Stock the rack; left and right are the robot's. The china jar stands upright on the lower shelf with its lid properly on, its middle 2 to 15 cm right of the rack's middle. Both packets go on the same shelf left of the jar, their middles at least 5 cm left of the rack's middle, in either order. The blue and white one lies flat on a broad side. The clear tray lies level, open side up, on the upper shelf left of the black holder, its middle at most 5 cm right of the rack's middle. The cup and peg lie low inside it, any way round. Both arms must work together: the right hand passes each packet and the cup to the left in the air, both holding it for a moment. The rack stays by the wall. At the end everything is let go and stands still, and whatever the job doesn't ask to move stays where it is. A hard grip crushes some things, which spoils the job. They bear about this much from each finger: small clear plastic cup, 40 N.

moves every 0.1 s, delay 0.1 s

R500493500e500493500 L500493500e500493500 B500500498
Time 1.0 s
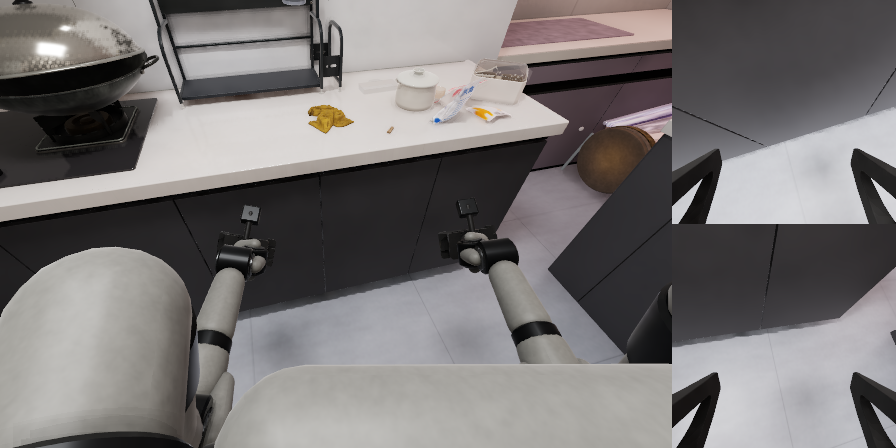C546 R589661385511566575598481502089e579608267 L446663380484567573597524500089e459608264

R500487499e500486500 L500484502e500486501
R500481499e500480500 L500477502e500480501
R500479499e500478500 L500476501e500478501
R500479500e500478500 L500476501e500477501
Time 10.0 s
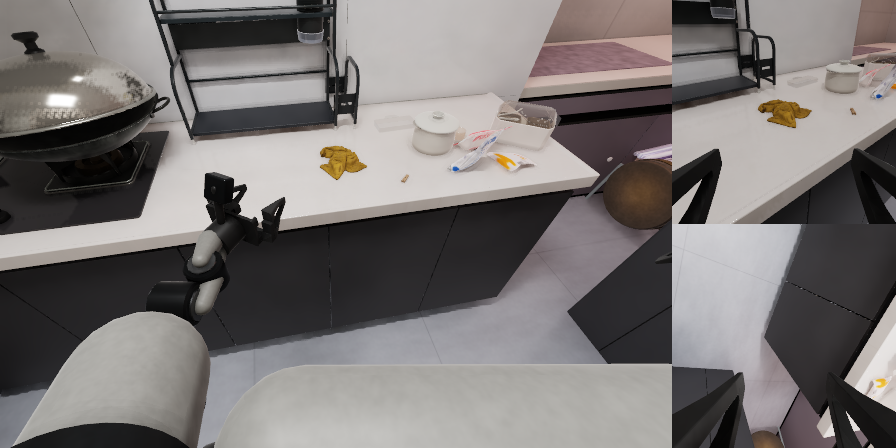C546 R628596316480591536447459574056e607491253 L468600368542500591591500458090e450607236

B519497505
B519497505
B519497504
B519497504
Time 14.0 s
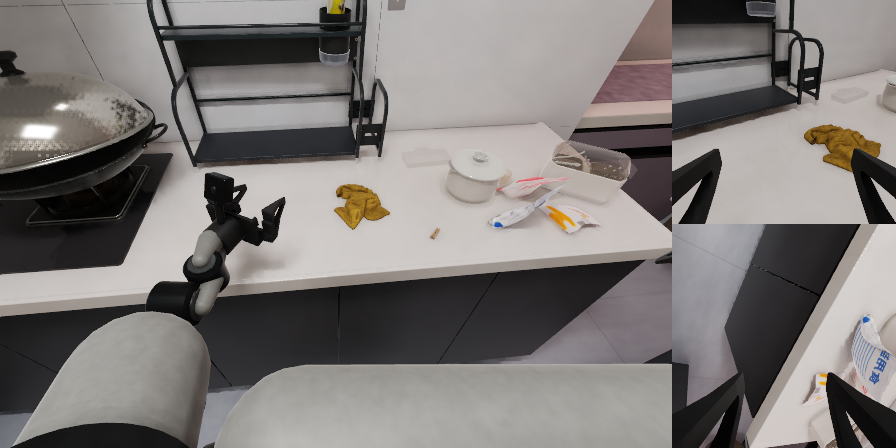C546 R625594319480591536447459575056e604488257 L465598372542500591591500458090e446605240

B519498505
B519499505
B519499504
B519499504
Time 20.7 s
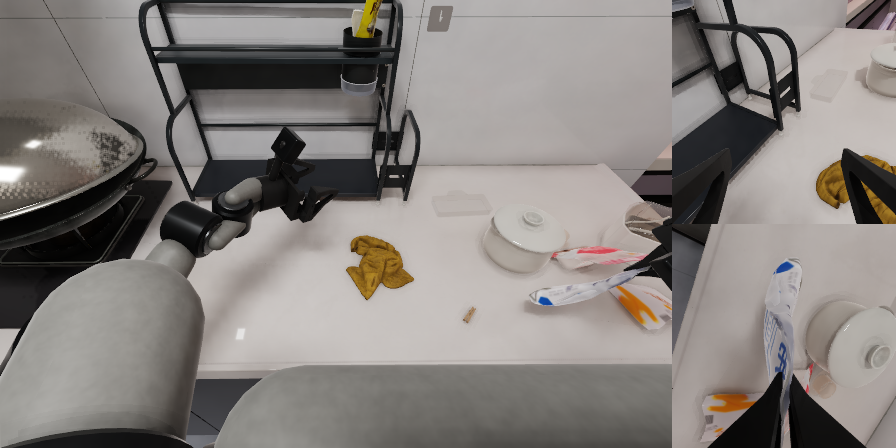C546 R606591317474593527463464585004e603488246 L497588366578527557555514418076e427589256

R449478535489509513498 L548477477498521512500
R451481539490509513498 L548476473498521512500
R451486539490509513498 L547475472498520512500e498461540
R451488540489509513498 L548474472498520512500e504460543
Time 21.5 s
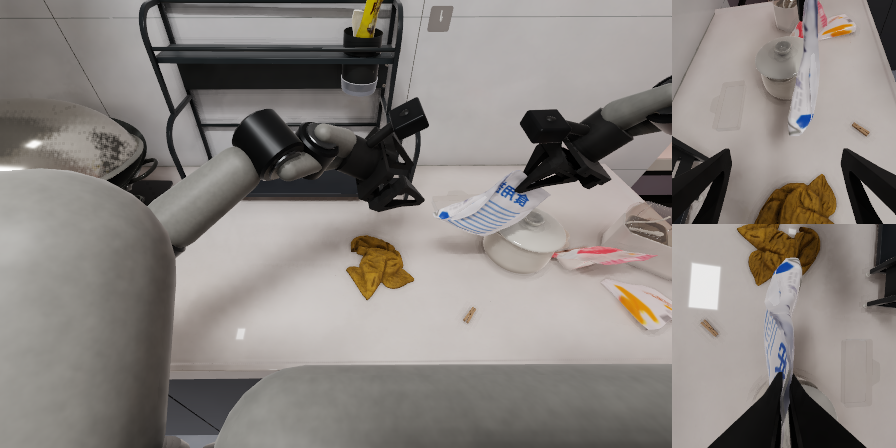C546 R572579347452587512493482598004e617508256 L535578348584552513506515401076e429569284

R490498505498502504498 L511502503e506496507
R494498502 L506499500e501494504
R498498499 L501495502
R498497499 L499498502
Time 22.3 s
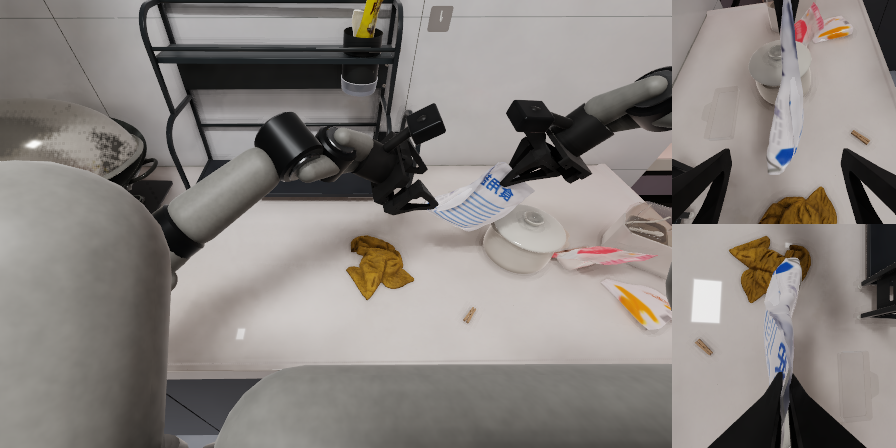C546 R569579349448585511496484599004e620517259 L539580349584553512505515401076e432569287

L500498500
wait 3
L507504501
L515509502
L525515502
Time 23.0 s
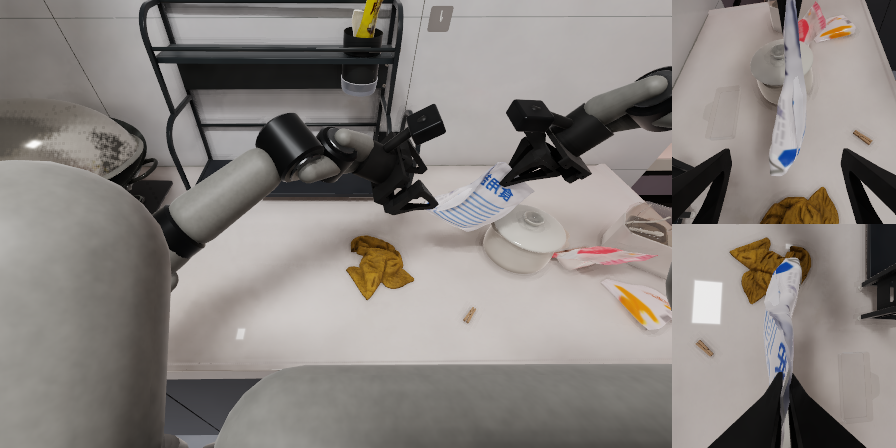C546 R568579349448585511496485599003e620517259 L540581349584553513505515401076e433570287

L530515502499500500500
L529512502
L525509502
L517506502
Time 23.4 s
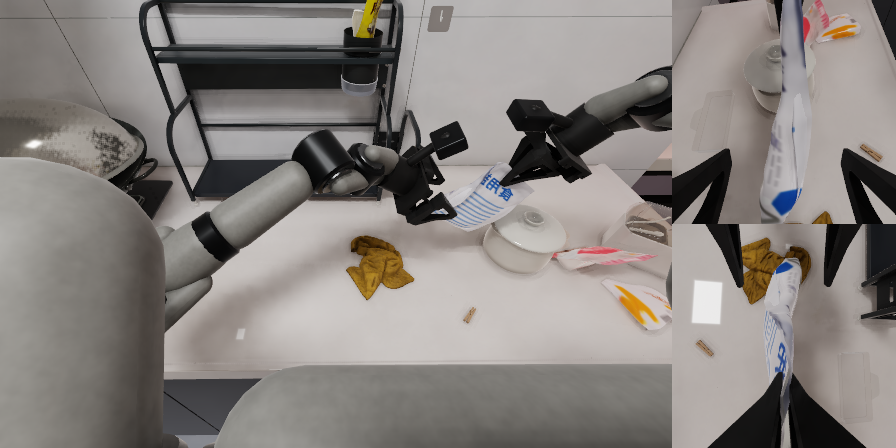C546 R568579349448585511496485599003e620517259 L550588350584553512506514401076e440573291

L511504501
L506501500501500500460
L504500499501501500460
L503499499500501500460
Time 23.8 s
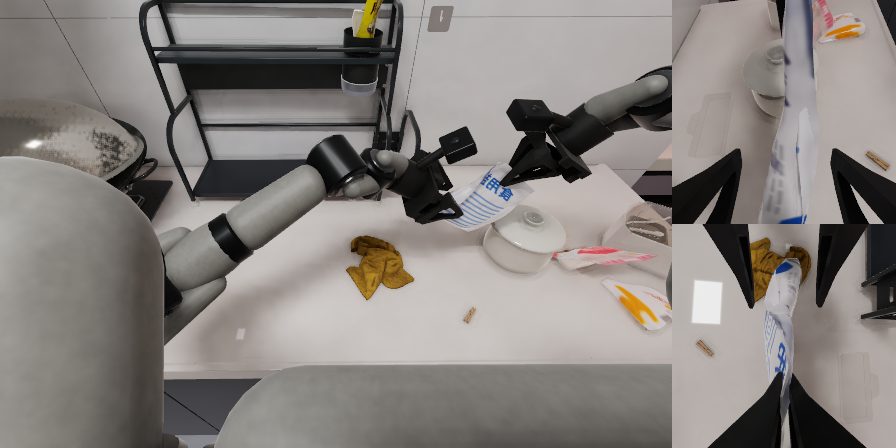C546 R568579349448585511496485599003e620517259 L553590351584553513506514401051e443574292

L502499498500501500460
L501499500500500500470
L501499500500500500472
L501499500500500500472
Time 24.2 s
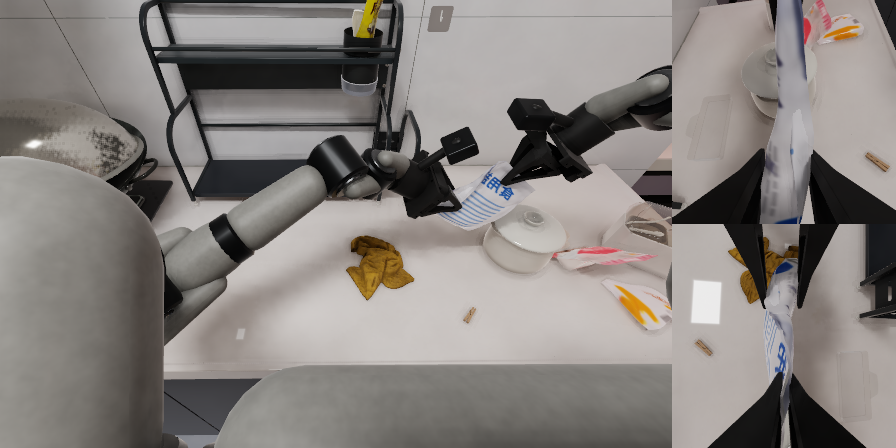C546 R569578349448585512497484599003e620517259 L553590351584553512505515401029e444574292

L501499500500500500473
R500500499500500500538
R499500499500500500538
R499500500500500500529
R500500499500500500508
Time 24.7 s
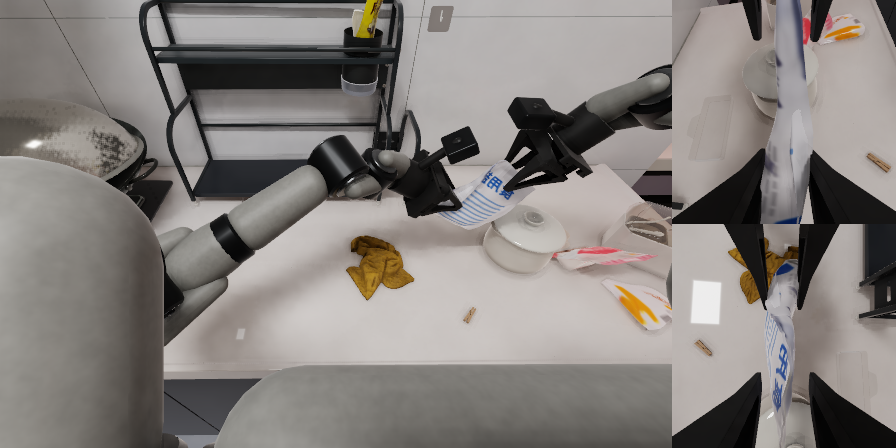C546 R569578350448585512496484599036e620517258 L554589351584553513505515401028e444574292

hold
hold
hold
hold
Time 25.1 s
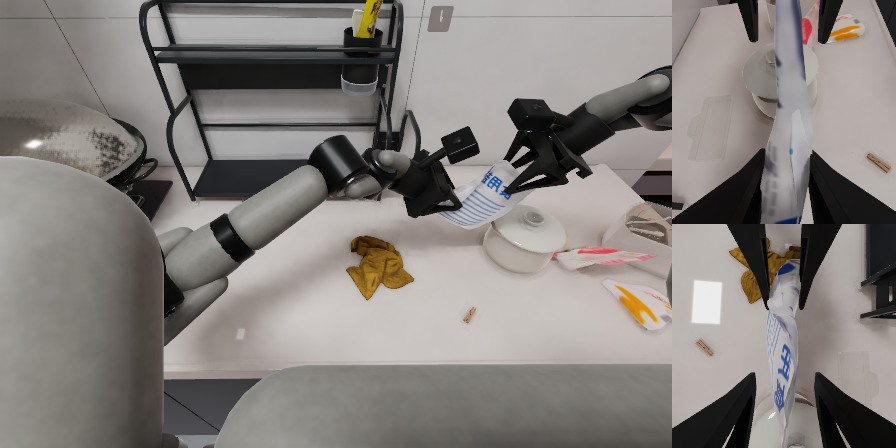C546 R569578349448585512496484599040e619515258 L554589351584553513505515401028e444574292

hold
R505489499 L496500501500500501490
R511480498 L492500503501499502490
R526476498500503501500 L477503509503497505490
R537478498500507504500 L464505515506496508490
R545500498500514510500 L447506524509493512490
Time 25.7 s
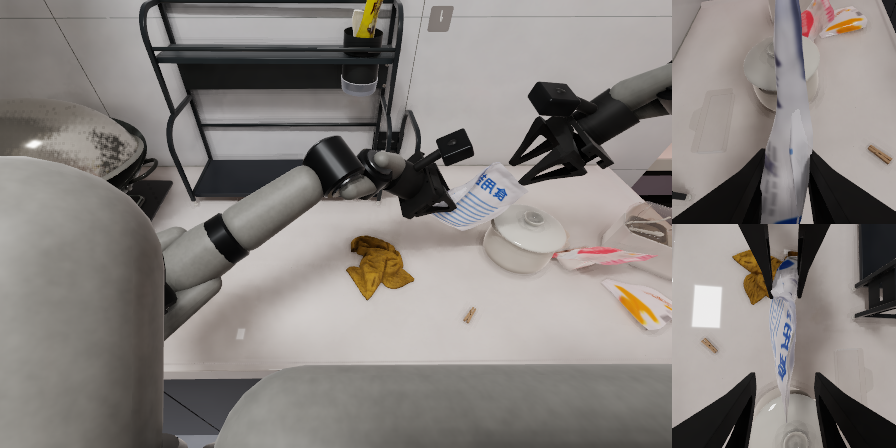C546 R574572348445583512499485599040e617508256 L549591352582555515506517402028e441572291

R547516500500519515500 L438507527510492514490
R549528500499522516500 L434506527510492515490
R548529499500522516500 L433506528510492515490
R547530497501522516515 L434505526511493515490
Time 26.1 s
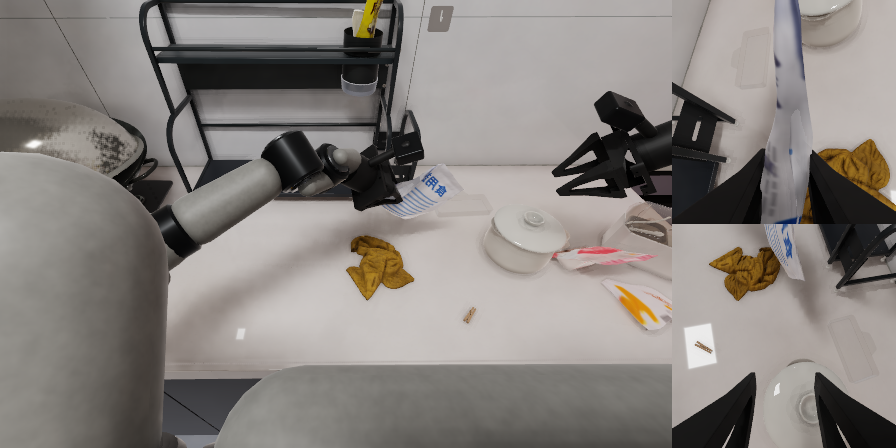C546 R592578348434570528527487595040e616506253 L526595362568567530512530406027e430565287

R548532496501522516515 L434504526511493515490
R543533496501521516522 L434504525511492515490
R541533496502521516514 L433503526511492515490
R520532505501516512511 L432502525511491514490
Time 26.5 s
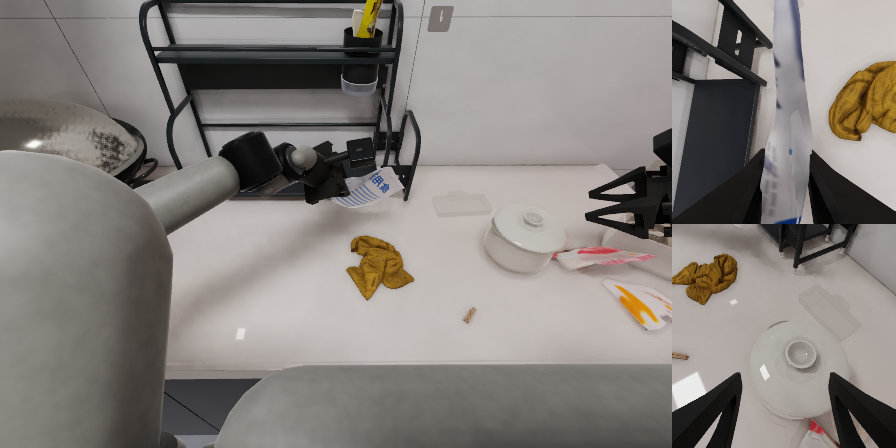C546 R611590346432554551557495582062e618513254 L502598371551573545513545412027e421556281

R500531514500510507505 L430502525512491514490
R484521518500503504500 L430502524512491514490
R483515516 L430504521511491514490
R490509509 L430504520511492514490
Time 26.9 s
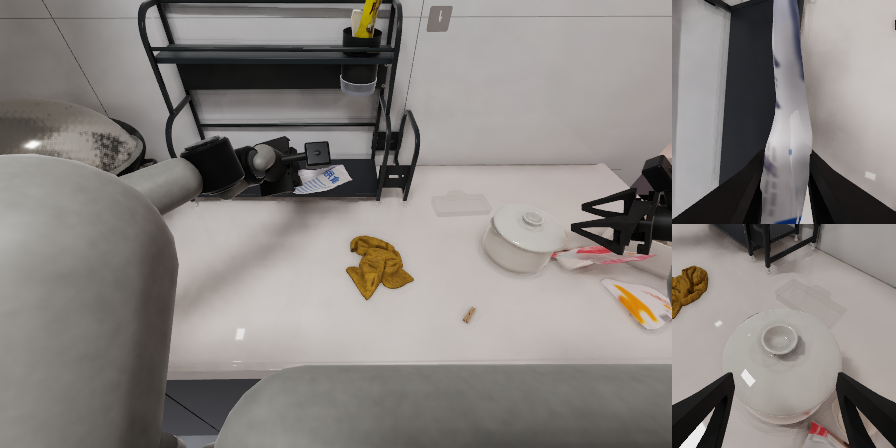C546 R612600351435547560568500574069e621522256 L476599380531573561512561422027e416551276

R494505503 L430501520512492514490
R499503499 L429501519511491513490
L430501518511491513490
L436502521510493512490
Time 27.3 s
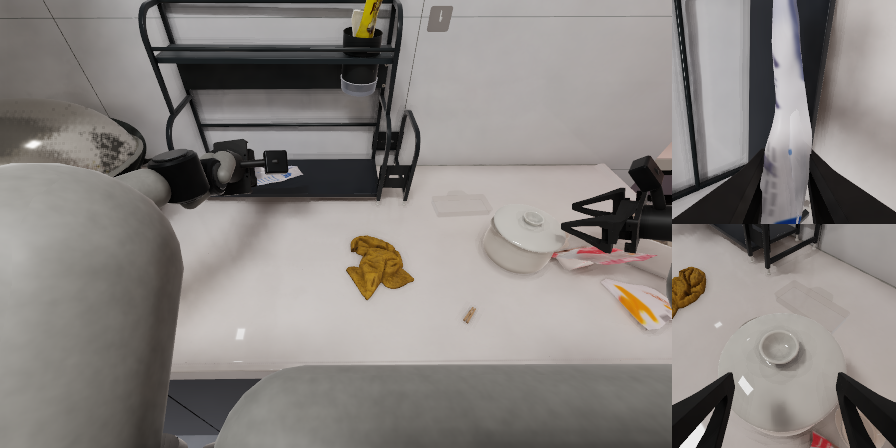C546 R610601353435547560567500574069e621524256 L450601387511566574508574433027e414549272

L442504523509494511490
L456505531507496507490
L471507537505498503490
L482509541
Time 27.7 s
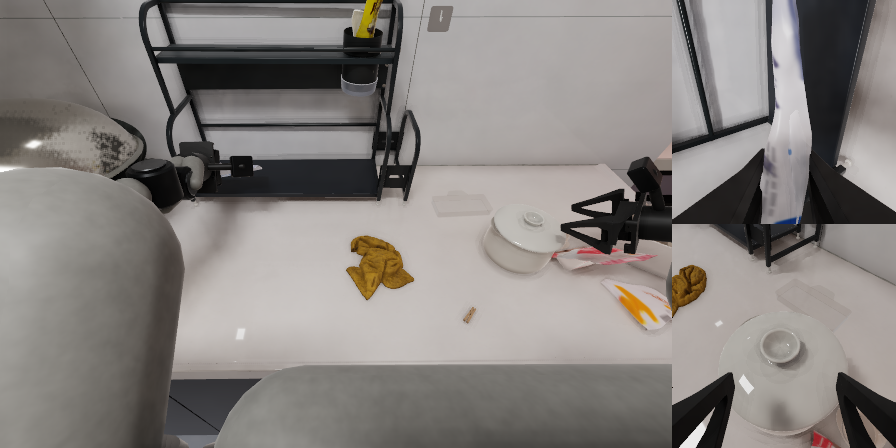C546 R610601352435547559567500574069e621525256 L428605397496559580503581441027e416553275

L487509542
L489505535
L489505527
L491504516
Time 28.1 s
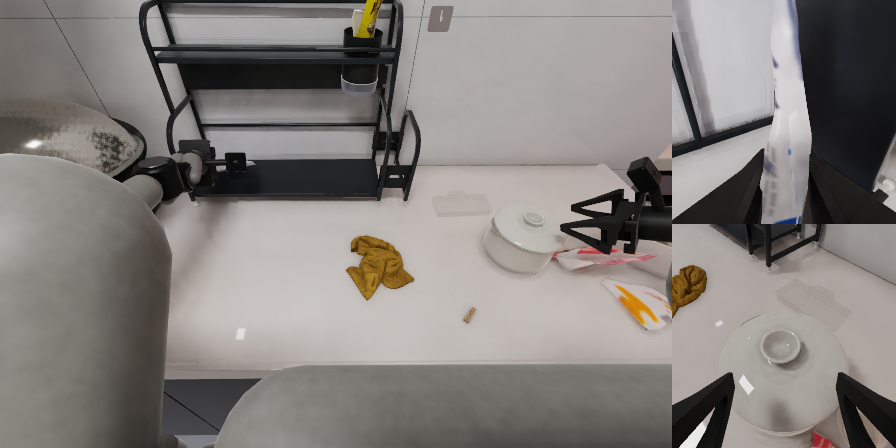C546 R610602352435547559567500574069e621525256 L421611411496558581502581442027e425560285

L492502510
L496500504
L498500501
hold
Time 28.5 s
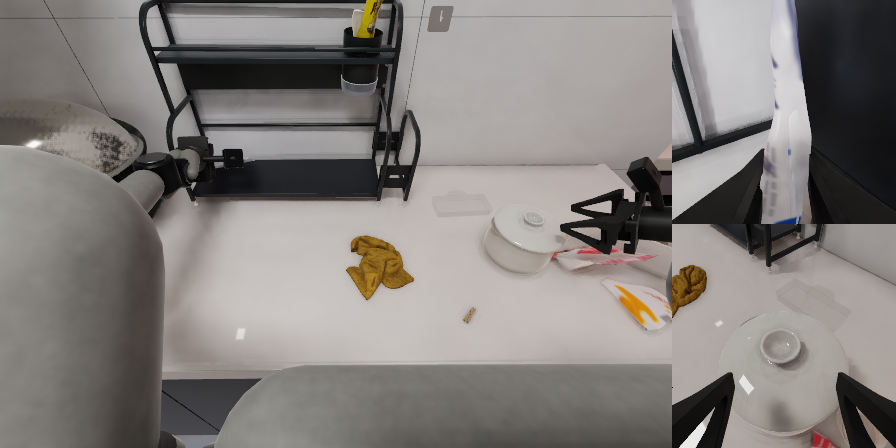C546 R610602352435547559567500574069e621525256 L418611415496558581503582442027e430561290

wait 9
R493504506 L499502500
R487508511 L500506500
R481512515 L502509499500500500514
R478514515 L503512497
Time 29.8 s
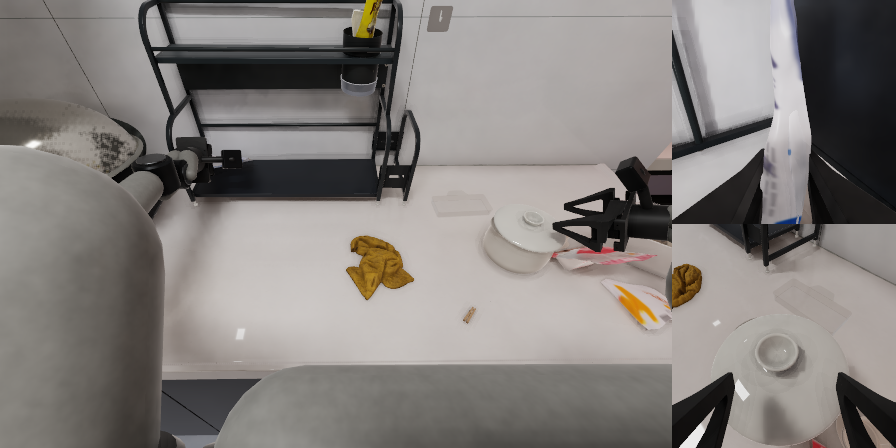C546 R607604355435548559567500574069e622528257 L417612415495557582502582443027e430561290

R480511514 L503514495498500500526
R483509512 L503514495499500500516
R489505509 L503509491499500500520
R493502506 L503507485499500499513
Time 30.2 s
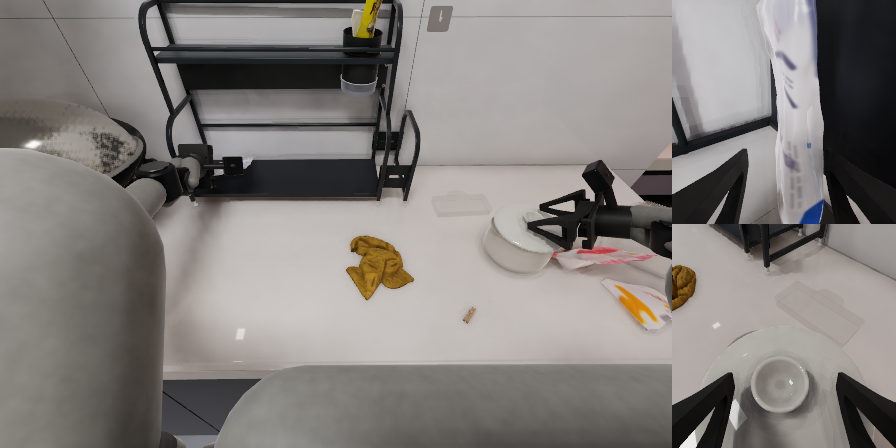C546 R600609361435548559567500574069e622535258 L418616414495557582502582443055e429563289

R498501502501500501460 L502504474499500500507
R500499501501500501460 L497502466
R500499500500500500460 L501498459
R501498500500500500463 L504493455
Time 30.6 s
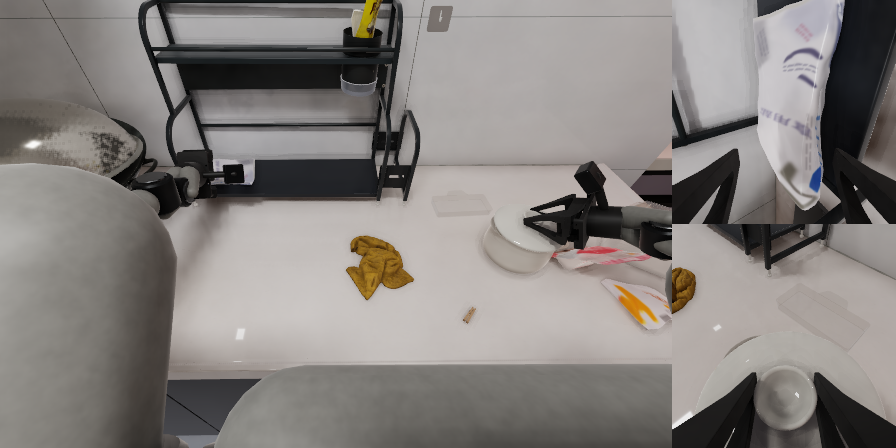C546 R599610361434547559567501574038e622537259 L420615405496556583503583444064e422561280

R501497500500500500463 L511486453
R501497500501500500463 L512484452
R501498500 L508489463
L503495475
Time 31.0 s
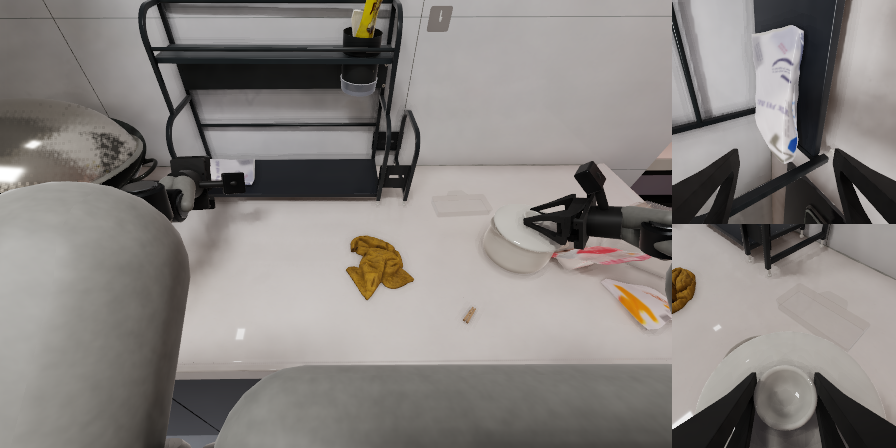C546 R599610361434547559567501574038e622537259 L426608388497556583502583444064e412551269

L499501487
L501505492
L501505495
L501505496
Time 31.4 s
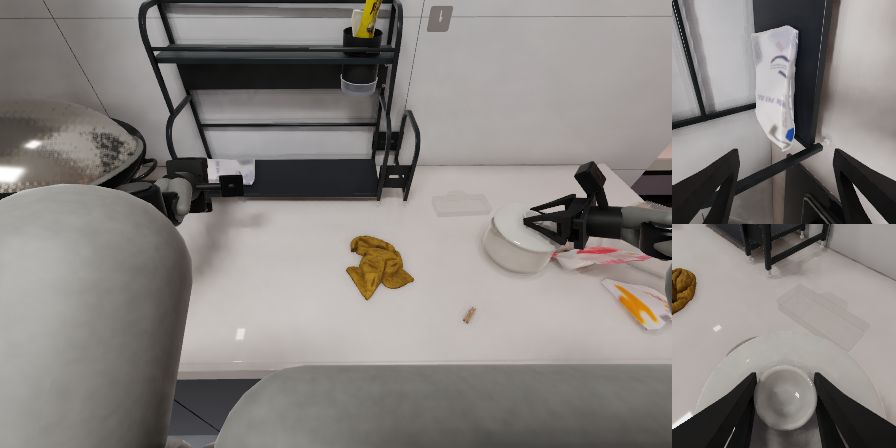C546 R599610361434547559567501574038e622537259 L426606385495556583502583444064e410547266

L501505496
L500505496
L500503497
L500501498
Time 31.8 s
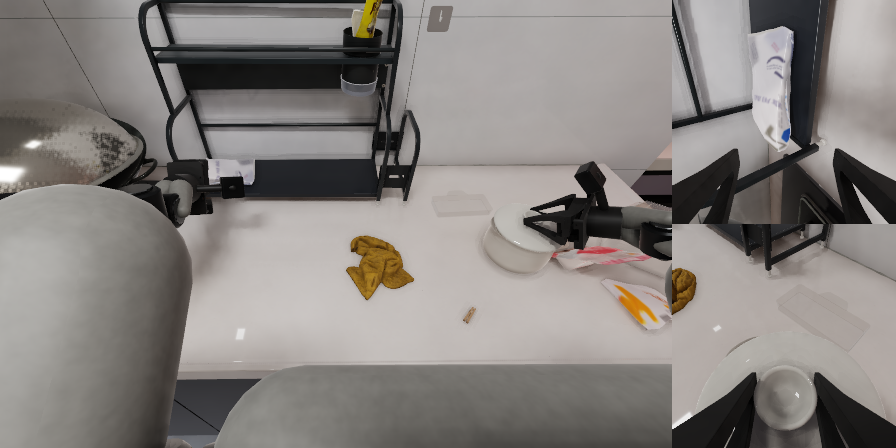C546 R599610361434546559567501574038e622537259 L426607384495557582502582443064e410547266

hold
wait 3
R500494501 L509499497498501498500
R500490501 L518499495497502496500
R500478501 L539497490494504493500
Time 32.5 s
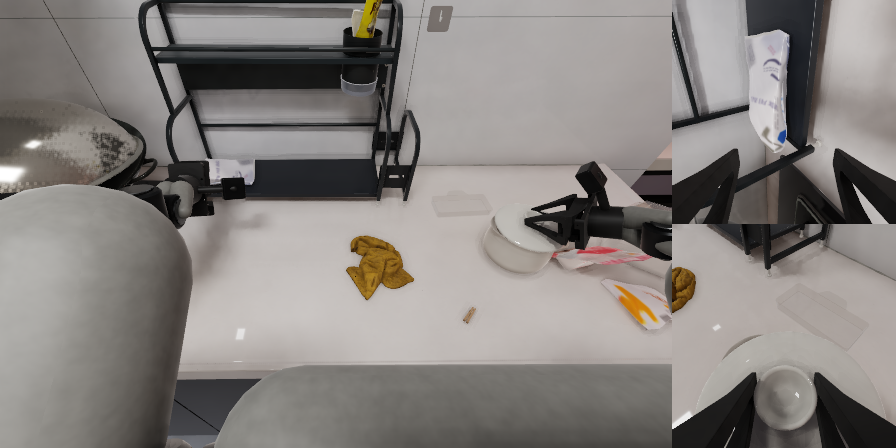C546 R599609361434547559567500574038e622536259 L428608383497559581504581442064e410546266

R498468502 L552495486492505490500
R508464500 L564490485491507488500
R518465497 L563489485491506489500
R539471491 L565491484490506488500
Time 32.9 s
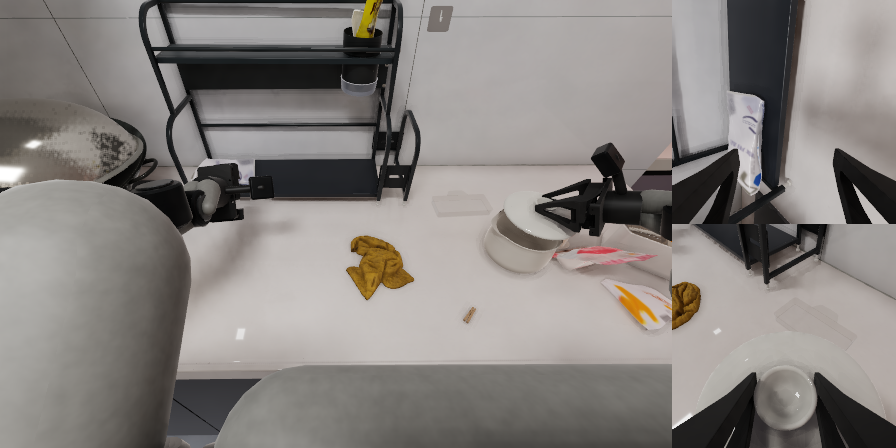C546 R601599361434546560567500574038e622529258 L448607376511567573510572432064e410545266

R556476488 L570492484490507487500
R562480488 L568491485490507487500
R555482488 L570491485490507487500
R536487491 L570491486490507488500
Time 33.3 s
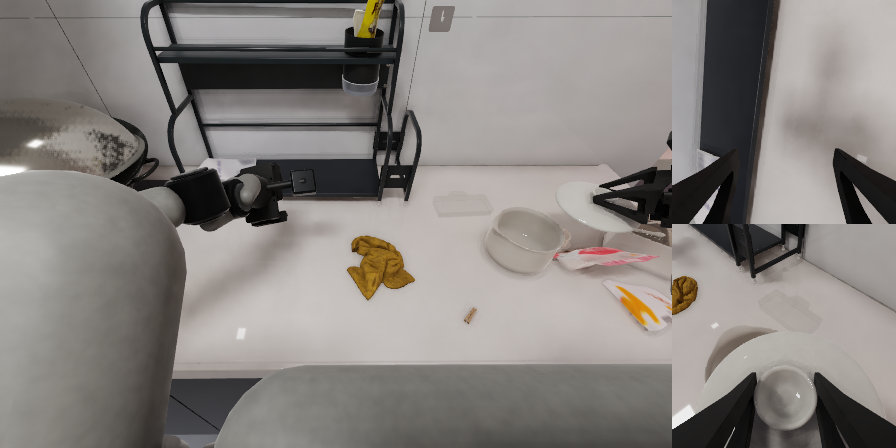C546 R623590356435547559567500574038e621523257 L474606369528574561516559421064e413549270

R524489496 L571491485490508488500
R507492499 L572490486490509488500
R501495501 L571491486490509489500
R497497501 L571492487490509489496e528514528
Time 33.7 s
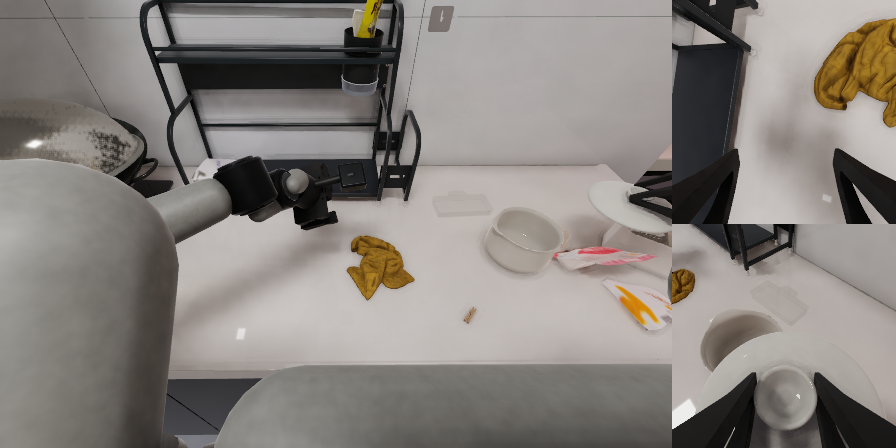C546 R633588354435548559568500574038e621524257 L501604363546577545515543411064e420557278

R497498501 L570493487490509490500e531514528
R497497501 L570491488490509490494
R497497501 L572491488490510490500
R498498502 L572494487489511490494
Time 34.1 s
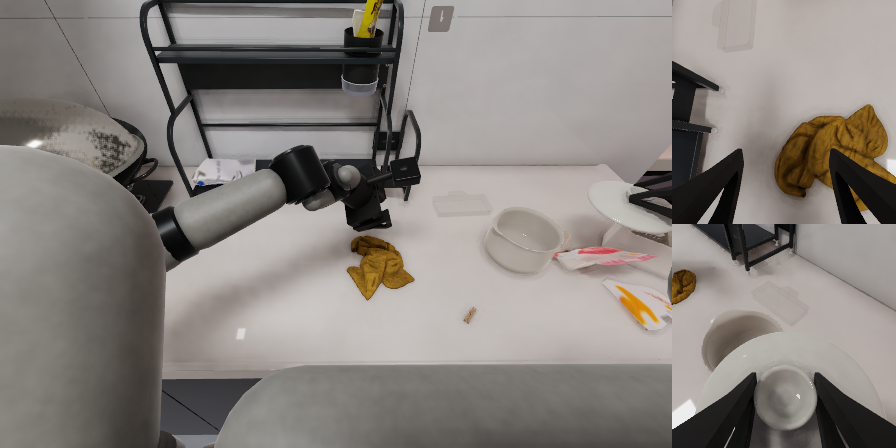C546 R632588354435548559568500574038e621524257 L528604357560575528509528404058e432564289

R498498502 L571494487489511491500
R499498501 L572492487490511491495
L573491486490511490500
L573492486490511490494
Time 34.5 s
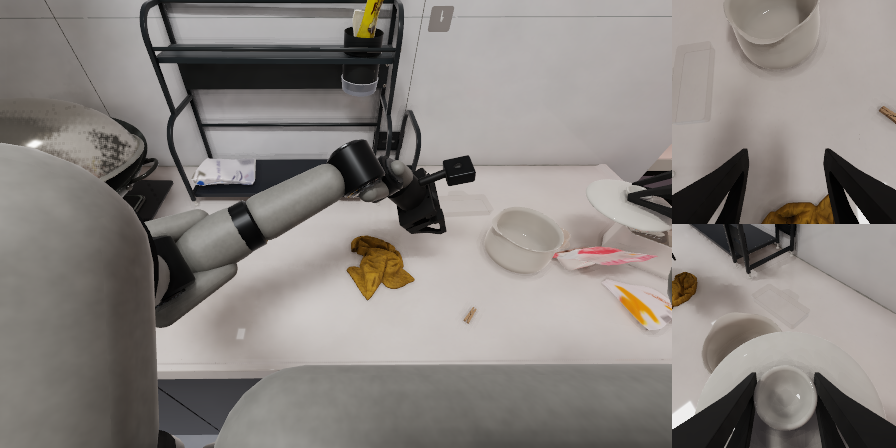C546 R632587354434547559567500574038e621524257 L554604353571571507499511401051e450569297

L571494486490511491500
L563503487493508493500
L556510489497505495500
L539513491499503498500
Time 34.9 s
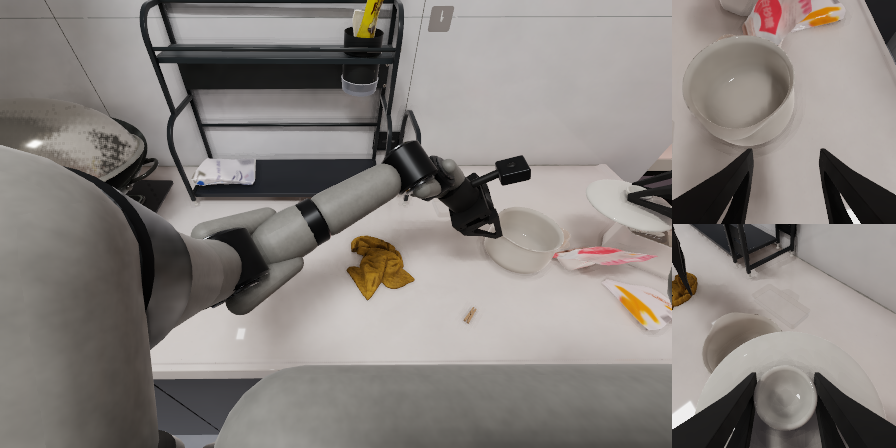C546 R632587354434547559567500574038e621524257 L579606348577563491488500401045e468572302

L526510495
L514500501
L507497502
L503497501
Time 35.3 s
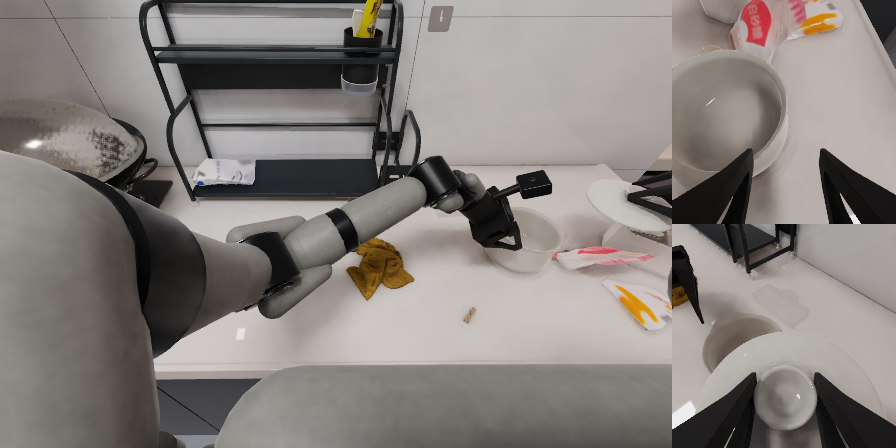C546 R632587354434547559567500574038e621524257 L587610346577563488486499401045e476573302

L502497502
L502497502
L502497501
L501498501
hold
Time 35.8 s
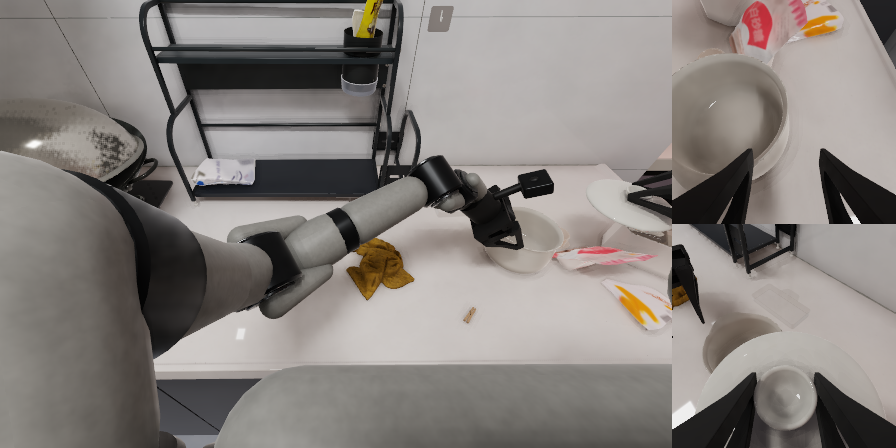C546 R632587354434547559567500574038e621524257 L587610346577562489486500401045e477573302

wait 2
L507504501
L514509501
L521513498
L524514496
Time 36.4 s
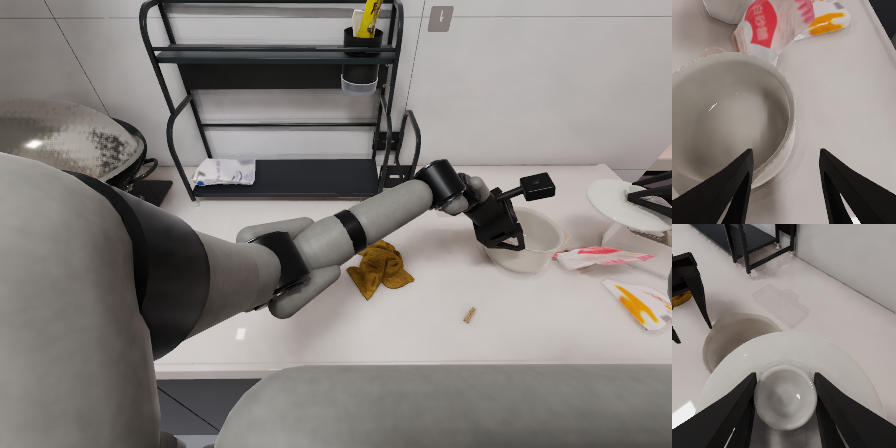C546 R632587354434547559567500574038e621524257 L590613348577563490487500401045e480573301

L523513495
L521511495
L518509496
L515508496
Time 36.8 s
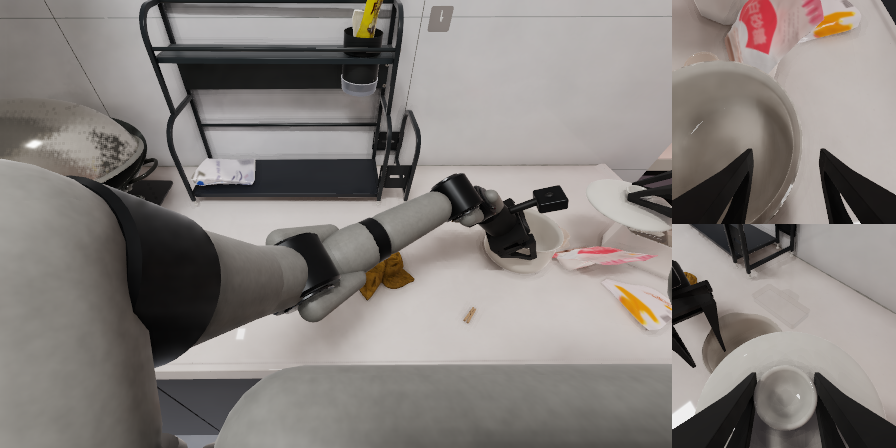C546 R632587354434547559567500574038e621524257 L598619347577563489486500401045e489573300

L510504497
L507502498
L503501500499500499460
L501500500499499499460
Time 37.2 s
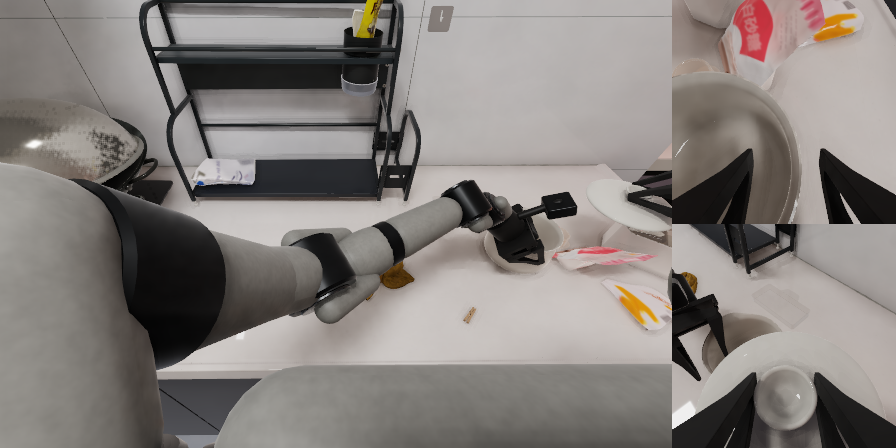C546 R632587354434547559567500574038e621524257 L603621346578562489486500401038e493572300

L499501500499499500470
L497502501499499501489
L497501501499500500489
L497501501499500500489
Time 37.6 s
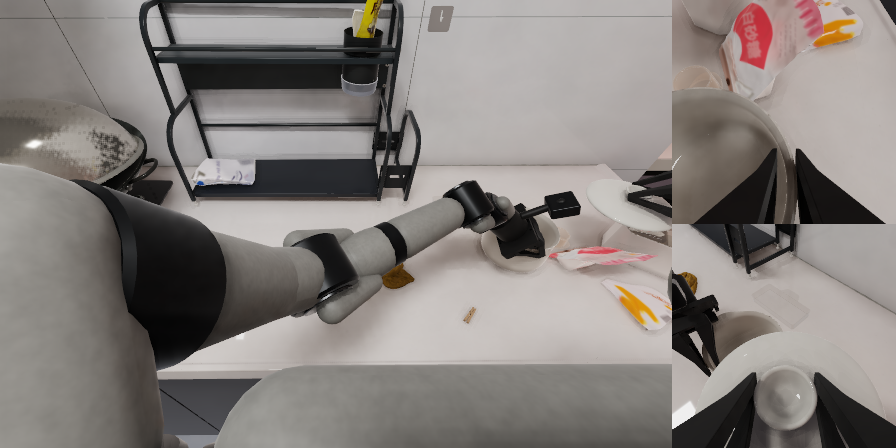C546 R632587354434547559567500574038e621524257 L603620345578561489486501401012e493572300

L497502500
L497502501
L498502501
L498501501
L498502500
L498502500
L498502500
L498502500
L498501500
hold
L499500500501500500490
L499499500502500500490
L499495501506499500490
L500492500509500499490
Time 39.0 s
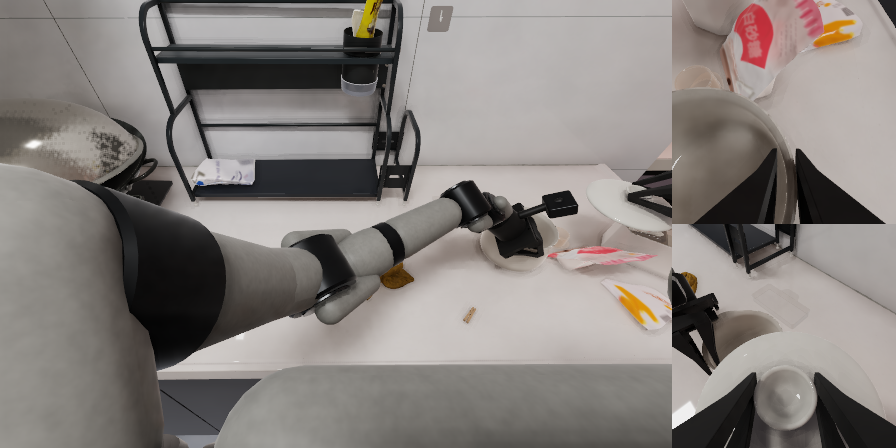C546 R632587354434547559567500574038e621524257 L603620346579561490486502401012e492573300

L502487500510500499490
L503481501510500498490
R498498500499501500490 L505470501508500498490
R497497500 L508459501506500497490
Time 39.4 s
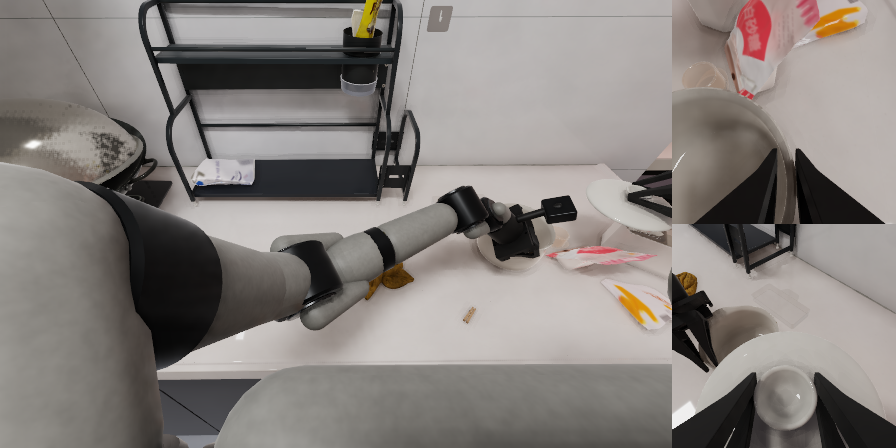C546 R632587355434547559567500574038e621524257 L600620345578563495487509401012e489574299

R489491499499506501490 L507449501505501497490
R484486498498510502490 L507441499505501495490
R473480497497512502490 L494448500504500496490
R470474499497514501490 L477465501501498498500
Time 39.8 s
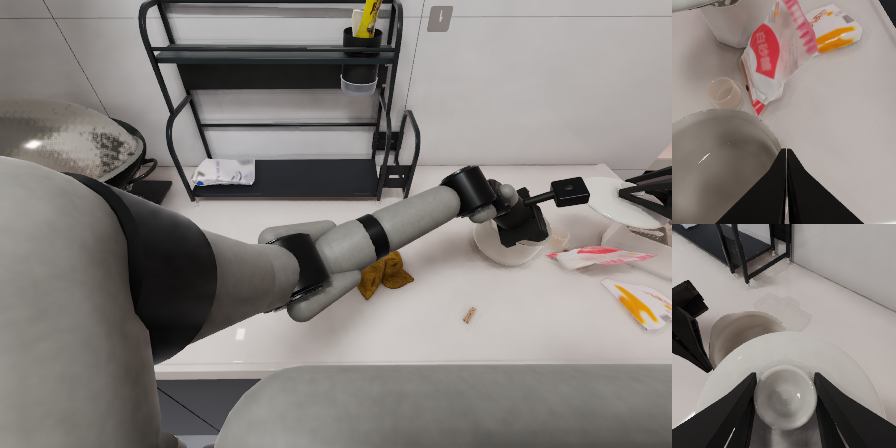C546 R625584354438546564574505568038e619516255 L599606345579562498487514402000e484573301

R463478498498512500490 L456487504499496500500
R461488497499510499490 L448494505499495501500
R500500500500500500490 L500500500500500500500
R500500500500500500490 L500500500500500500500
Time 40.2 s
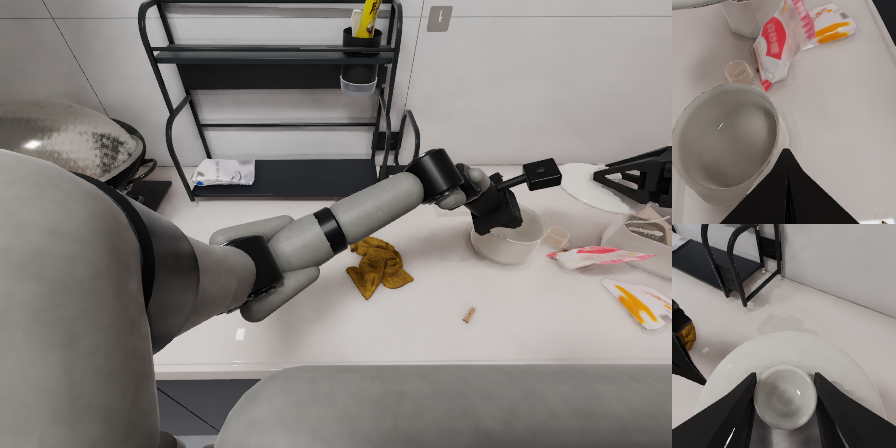C546 R610577355446546570581507558038e614504250 L584603348578563502493512401000e471574301

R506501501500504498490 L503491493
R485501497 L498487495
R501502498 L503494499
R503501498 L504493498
